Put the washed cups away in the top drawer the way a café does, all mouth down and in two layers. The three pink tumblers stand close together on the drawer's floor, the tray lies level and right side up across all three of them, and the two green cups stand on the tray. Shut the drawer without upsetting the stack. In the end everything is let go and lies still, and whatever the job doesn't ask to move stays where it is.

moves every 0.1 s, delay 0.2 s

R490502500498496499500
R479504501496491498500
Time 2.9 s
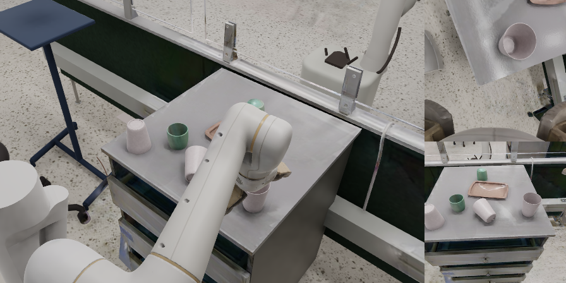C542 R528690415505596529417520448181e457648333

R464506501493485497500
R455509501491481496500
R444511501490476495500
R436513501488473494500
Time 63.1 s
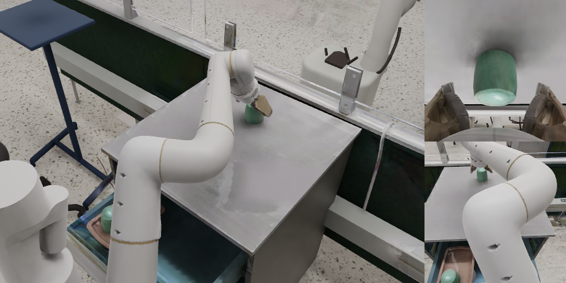C542 R540720538533586538576499435113e477670425

R500502499500500500460
R500501497499501500460
R499500499500500500460
R499500499500500500460
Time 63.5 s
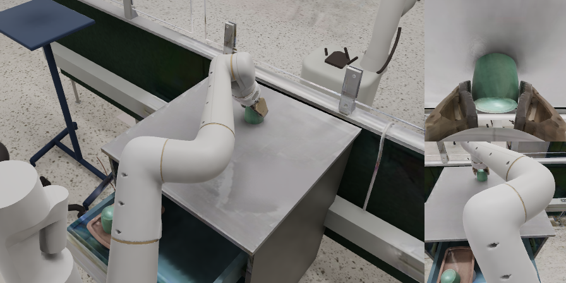C542 R540722539533587537576499435066e478671426

R500500500500500500460
R500500500500500500460
R497488496
R495477491
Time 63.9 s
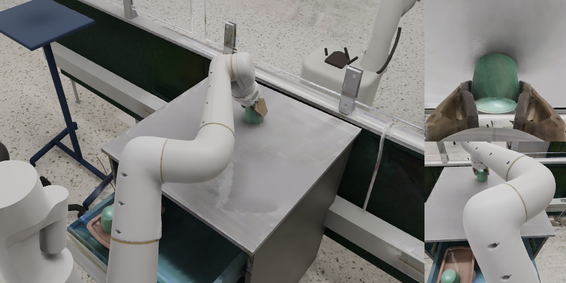C542 R540722539533587537576499435065e477671425

R493466488
R493464488
R496477493
R499491498
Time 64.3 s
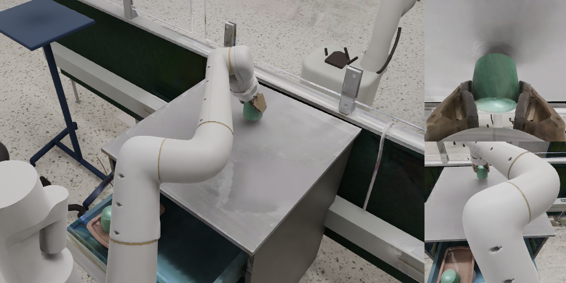C542 R538713535533587537576499435065e477668423

hold
hold
hold
hold
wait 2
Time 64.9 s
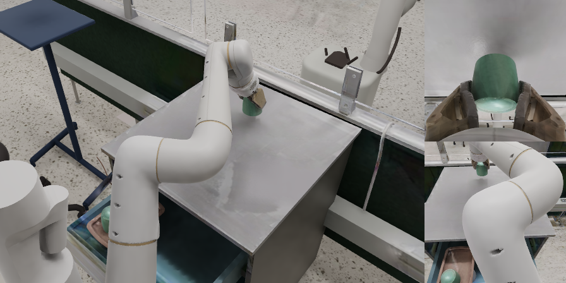C542 R537709534533587537576499435065e476667421

R490500490499499502490
R480499480498499505490
R468495469498498507490
R461494462498497507490
R454493455498497507490
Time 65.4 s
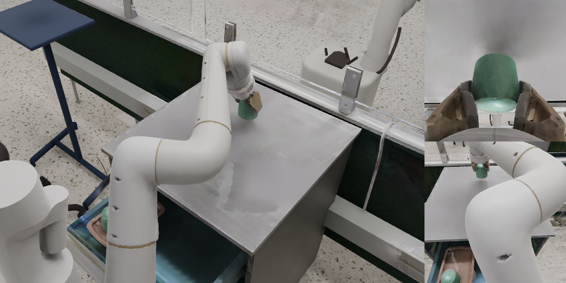C542 R532710529529589535577501436065e475663416

R450492452498498507490
R449492451499498505490
R449492451499498504490
R448492451
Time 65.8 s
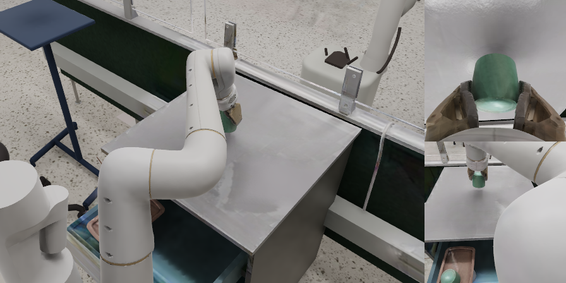C542 R513710511519593532578506438065e474654397

R448493451501499501490
R448493452
R449493453
R448496453
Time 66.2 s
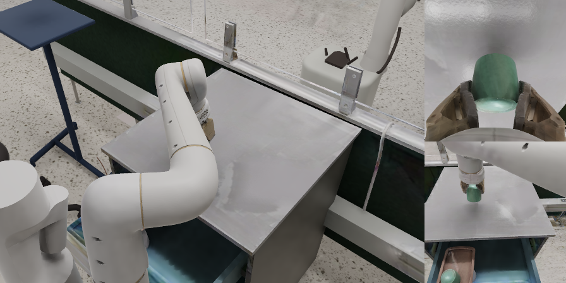C542 R492709492515594531579508439065e472649375

R448498452
R448502452
R449506453501499498490
R453515456
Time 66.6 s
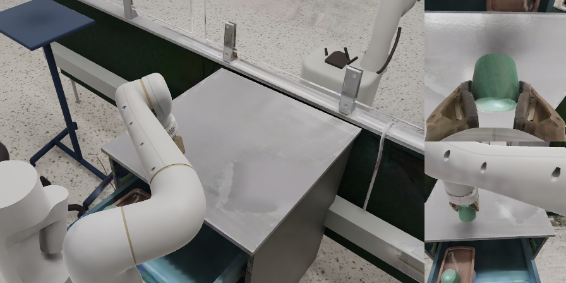C542 R473709475515594531579508439065e469648358

R455522458501499498490
R467531468501499498490e484502472
R477537478500499498490e485501482
R488549485500500497490
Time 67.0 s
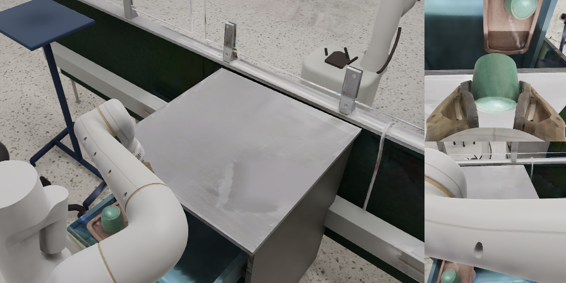C542 R451718456516594531579506439065e464650341

R493556491500499497490
R499553497501497495490
R501547502502496494490
R503536511504495494490
